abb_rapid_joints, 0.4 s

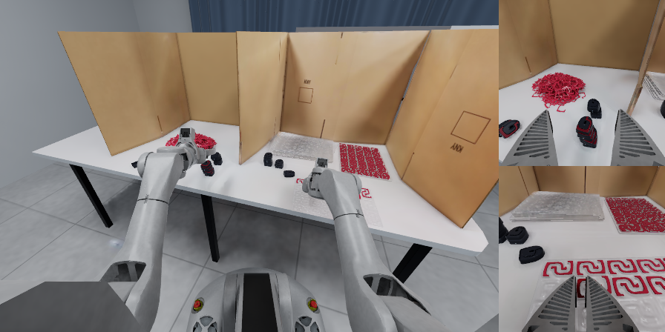R joints -70 8 1 -97 10 -58 -28, 448 -257 21, 74 -23 -64, -30 -95 0, 17. L joints 67 0 0 -103 0 54 1, 521 238 157, 91 2 -41, 2 -100 -1, 118. Base. Camera -238 26 576, 84 0 -55, 0 -100 0
T_ROB_R: MoveAbsJ [-70.4,8.0,0.8,-97.2,10.2,-57.9,-28.3], vmax, fine, tool0;
T_ROB_R: g_MoveTo 16.7;
T_ROB_L: MoveAbsJ [66.8,0.2,-0.3,-103.0,-0.1,54.4,0.6], vmax, fine, tool0;
T_ROB_L: g_MoveTo 118.4;
Set_base [0.0,0.0,0.0];

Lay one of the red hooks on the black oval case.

T_ROB_R: MoveAbsJ [-70.7,7.8,0.4,-96.7,10.5,-57.7,-28.2], vmax, fine, tool0;
T_ROB_R: g_MoveTo 17.1;
T_ROB_L: g_MoveTo 119.1;
Set_base [-0.2,-0.1,0.0];
